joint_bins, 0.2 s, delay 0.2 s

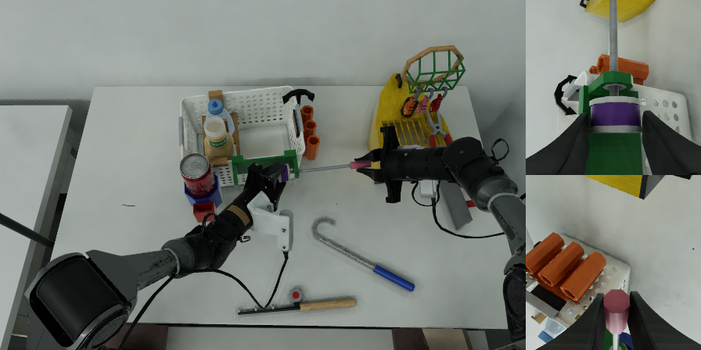R joints 1 99 -61 53 43 40, 386 -164 131, 37 56 -74, -86 -11 -50, 14. L joints -43 102 -40 -10 -38 76, 357 7 131, 78 -54 -32, -41 -5 -91, 36. Camera 3 14 854, 44 3 -90, 2 -100 -3

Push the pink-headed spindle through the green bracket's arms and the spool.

131 127 129 128 126 130 11 128 128 128 128 128 128 71
